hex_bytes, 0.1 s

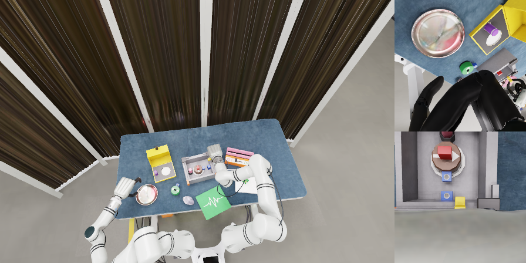R 62 1201 590, -29 96 -5, -26 -2 97, 13, tips -16 99 104, -34 112 132, -30 86 77, -42 85 60, -61 80 54. L -365 1142 381, 55 82 17, 31 -39 87, 52, tips 13 87 121, 34 130 144, 31 83 84, 45 84 68, 61 80 58. Camera 1296, -2 83 55, 100 3 0

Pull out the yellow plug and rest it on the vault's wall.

800800800800800800BBD7F67F581B7F983781480080080080080080080080080080080080080080080082E800800800800800800800800800800800800800800800
